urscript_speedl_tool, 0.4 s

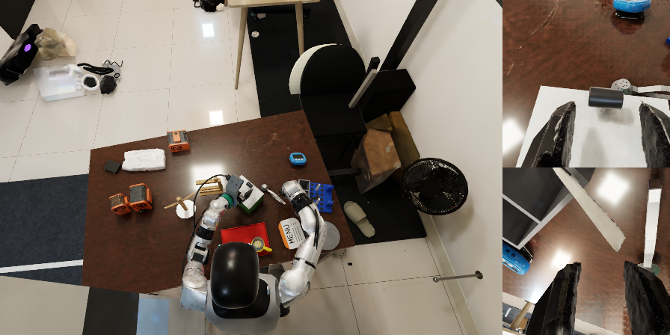R 139 1045 429, 2 93 37, -84 22 -49, 30. L -35 1023 433, 61 43 67, 73 1 -68, 49. Camera 1135, -1 89 46, 100 1 0

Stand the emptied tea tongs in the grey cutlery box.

speedl(in_tool([0.008, 0.040, 0.009, -0.06, 0.04, -0.22]), a=5) # right
rq_move(156) # right
speedl(in_tool([0.000, 0.000, 0.000, 0.00, 0.00, 0.00]), a=5) # left
rq_move(93) # left
